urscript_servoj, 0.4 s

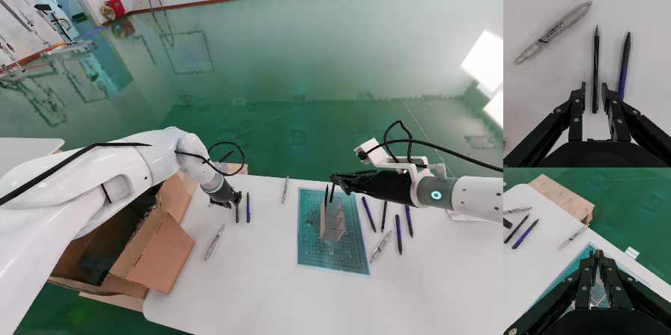R joints 88 -53 -61 66 -90 -46 58, 618 -77 206, 53 56 -64, 70 -71 -4, 7. L joints -101 68 97 -36 92 59 -125, 545 269 46, 22 -1 -97, 33 -94 8, 22. Camera 215 21 707, 61 26 -75, 25 -96 -12
servoj([1.5374, -0.9254, -1.0659, 1.1586, -1.5718, -0.8074, 1.0161]) # right
rq_move(235) # right
servoj([-1.7645, 1.1806, 1.6887, -0.6327, 1.5971, 1.0306, -2.1807]) # left
rq_move(195) # left

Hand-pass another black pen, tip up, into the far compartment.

servoj([1.4015, -0.9643, -1.0287, 1.0495, -1.5108, -0.7175, 0.8249]) # right
rq_move(255) # right
servoj([-1.7012, 1.2394, 1.6655, -0.4976, 1.5732, 0.9831, -2.0968]) # left
rq_move(192) # left
